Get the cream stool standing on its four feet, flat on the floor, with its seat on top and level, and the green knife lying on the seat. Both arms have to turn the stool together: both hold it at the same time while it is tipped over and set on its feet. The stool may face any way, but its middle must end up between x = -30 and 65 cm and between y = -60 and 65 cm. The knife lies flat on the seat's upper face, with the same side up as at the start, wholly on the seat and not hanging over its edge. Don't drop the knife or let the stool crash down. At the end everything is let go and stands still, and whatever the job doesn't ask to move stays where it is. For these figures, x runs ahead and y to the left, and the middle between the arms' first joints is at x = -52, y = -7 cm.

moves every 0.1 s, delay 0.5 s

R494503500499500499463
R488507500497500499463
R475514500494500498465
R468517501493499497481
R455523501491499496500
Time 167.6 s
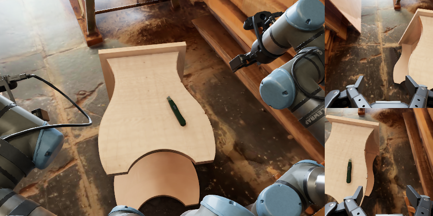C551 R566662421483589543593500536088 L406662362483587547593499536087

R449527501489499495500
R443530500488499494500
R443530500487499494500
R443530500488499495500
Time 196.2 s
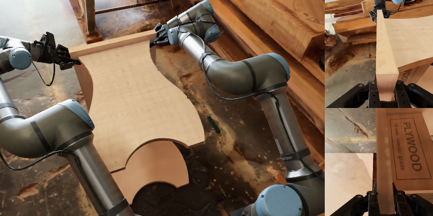C551 R483722525415549478530510405027 L407722497577553534533513406027

R498476501504498502490 L501477503504500501490
R498476501504498502490 L501478502504500501490
R498477501504498503490 L501479502504499501490
R497479501504499503490 L501480501504499501490
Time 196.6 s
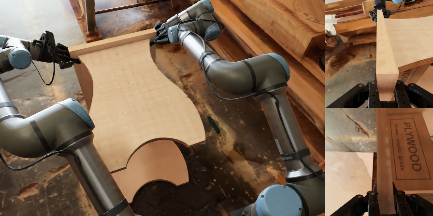C551 R483719526415549479531513406027 L407720497577553536533515407027

R497477501504499503490 L501478502504500501490
R497476502504499503490 L501477502504500500490
R498476501504499502490 L501478502504500500490
R498479501504499502490 L501481502504499500490
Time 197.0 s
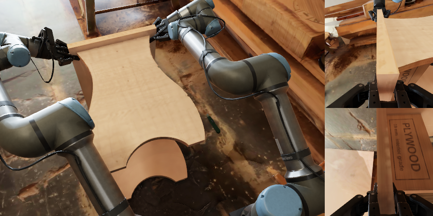C551 R483715526415549479532516407027 L407716497576553537533517407027

R498482500503499502490 L501482501503500501490
R498482500503499502490 L501484501503500501490
R498483500503500502490 L501485501
R498487500 L501489501
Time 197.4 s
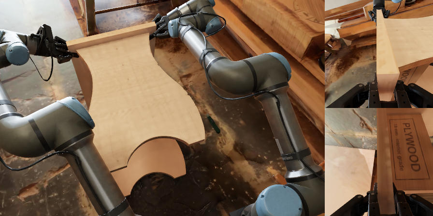C551 R483710527415548480533520408027 L407711497576553539533520408027

R498487501 L501489502
R498488500 L501490502
R498488500 L501490502
R498491499 L501492501
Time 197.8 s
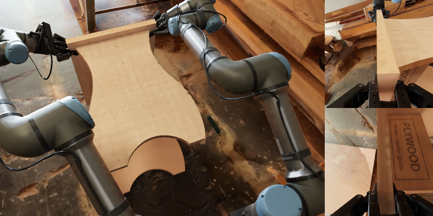C551 R483708527414548480533522408027 L407709497575553540533522408027

R498491500 L501492501
R498491500 L501493501
R498490500 L501493501
R498491500 L501493501
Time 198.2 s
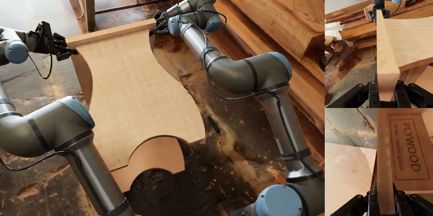C551 R483707527414548481533523408027 L407708497575553540533523408027

R498491500 L501493501
R500500500500500500490 L500500500500500500490
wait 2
R500497500 L500498500
R500496500 L500497501
R500496500 L500497501
R499495500 L500496501
R499495500 L500496500
R500494498 L500494499
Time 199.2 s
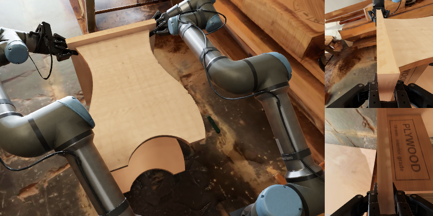C551 R483708527415549481533522408027 L407709497575553539533522408027

R501492496 L502493497
R502488492502499502490 L504488493503499501490
R503483490504499503490 L505484490504499501490
R504479485505499503490 L506480486505499501490
R505477483505499503490 L507478485505499501490
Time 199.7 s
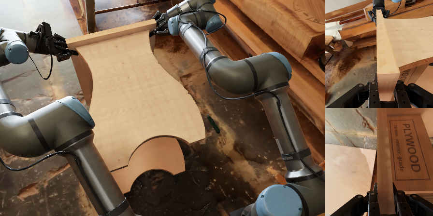C551 R483708527415549481533522408027 L407709497575553539533522408027

R506476481504499503490 L508476483505499501490
R506477481504498504490 L509477483505499501490
R506477480505499504490 L509477483505499501490
R505477479505499503490 L509478482506499501490
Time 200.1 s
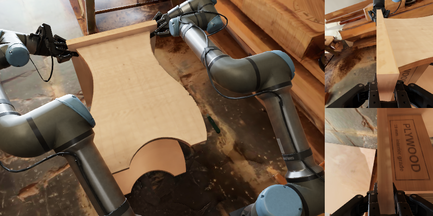C551 R485706523414548482533525409027 L409707492574553541533525409027

R505478479505499503490 L509478482506499501490
R505478479504499503490 L509478482506500501490
R504480482504499503490 L508481484505500501490
R504482484504499502490 L508482487504500501490
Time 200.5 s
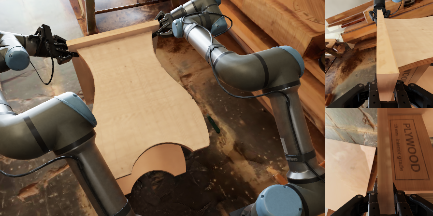C551 R487701517413546482534529411027 L411702487573552544534529410027

R503483486504499502490 L507483488504500501490
R503483485504500502490 L507484488504500501490
R503483485503500502490 L506484487504500501490
R503484485503500502490 L506484488504500501490
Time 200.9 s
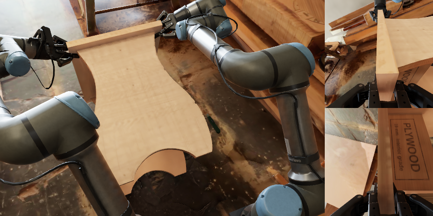C551 R490697510412546484533534412027 L414698480572551547534533412027

R503484486503499502490 L506485488504500501490
R503485486503499503490 L506485489504500501490
R502486487503499503490 L506486490504500500490
R502487489503500502490 L505487492503500500490
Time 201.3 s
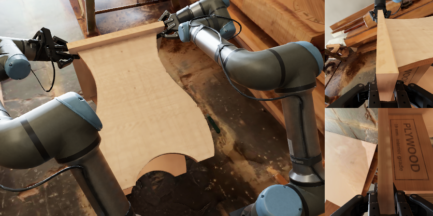C551 R492694505412545486533537413027 L416695475572550549534537413027

R501487490503500502490 L505488493503500500490
R501488491 L505488493
R501488491502499502490 L504488493503500501490
R501488492 L504489494503500501490
